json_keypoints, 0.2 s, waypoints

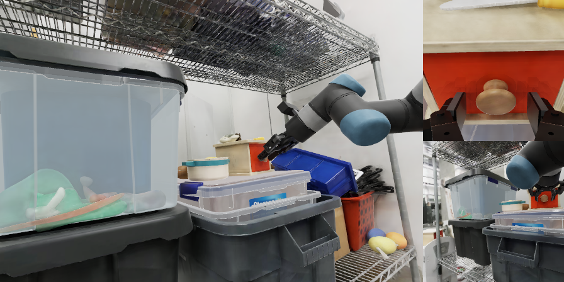R 790 -126 308, 80 28 -53, 33 -94 -1, 50. Camera 276 345 287, 88 -47 12, -46 -88 -8
{"arm": {"points": [693.9, -159.6, 371.6, 778.5, -92.9, 308.2, 801.3, -158.7, 307.7]}}

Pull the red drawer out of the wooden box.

{"arm": {"points": [694.5, -158.9, 371.5, 779.6, -94.1, 308.0, 801.2, -156.1, 307.6]}}
